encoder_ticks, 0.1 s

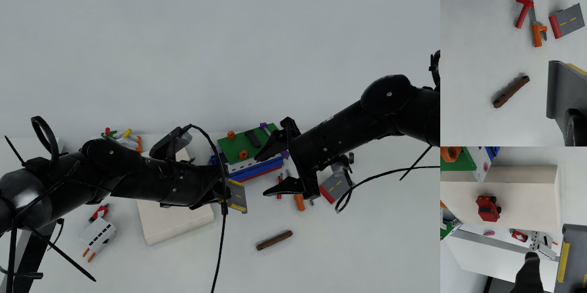R joints 20 101 -75 45 56 74, 336 -40 191, 8 67 -74, -96 -14 -23, 62. L joints -23 90 -55 -57 36 14, 303 41 184, 30 -65 -70, -7 -75 66, 4. Camera 37 36 585, 68 1 -73, -1 -100 -3
2276,3202,1196,2564,2688,2885,62,1791,3070,1419,1396,2462,2210,4

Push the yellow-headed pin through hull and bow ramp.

2264,3192,1185,2525,2689,2830,62,1815,2999,1469,1502,2444,2168,0
